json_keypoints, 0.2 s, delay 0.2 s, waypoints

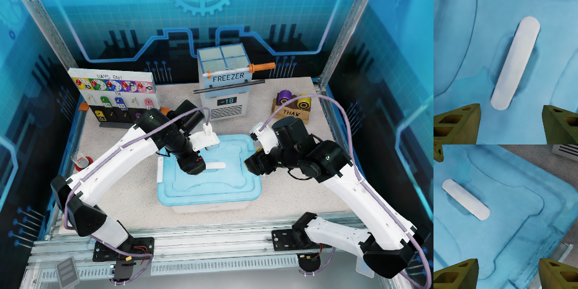R 189 -131 268, 43 52 -74, 66 -74 -14, 44. L 203 43 237, 9 -33 -94, -93 -37 4, 49. Camera -183 2 945, 53 -3 -85, -5 -100 0
{"right": {"points": [137.0, -193.8, 356.8, 167.4, -107.4, 272.9, 209.6, -155.0, 263.8]}, "left": {"points": [192.7, 82.8, 349.9, 171.1, 30.5, 238.5, 235.4, 56.1, 235.6]}}

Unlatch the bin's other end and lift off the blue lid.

{"right": {"points": [150.4, -172.2, 360.3, 168.3, -78.1, 282.6, 216.6, -108.3, 278.1]}, "left": {"points": [181.0, 111.4, 367.1, 172.6, 57.5, 254.7, 227.6, 101.0, 251.6]}}
